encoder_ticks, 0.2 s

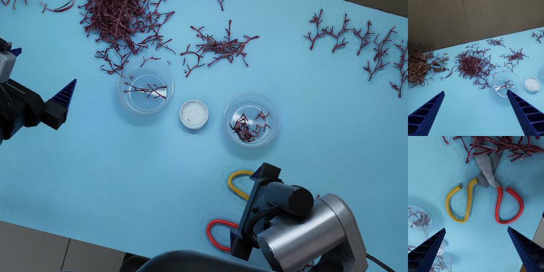R joints -5 -16 32 -133 -19 105 49, 208 -57 71, 9 18 -98, -99 12 -7, 103. L joints 25 36 27 -143 55 59 97, 341 319 236, 79 -20 -58, -27 -96 -2, 103. Camera 178 13 1017, 15 4 -99, 24 -97 0
1993,1870,2412,539,1837,3244,2611,103,2333,2455,2356,417,2676,2722,3152,103

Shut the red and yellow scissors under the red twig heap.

1997,1870,2423,544,1832,3255,2659,103,2333,2455,2356,417,2676,2722,3152,103
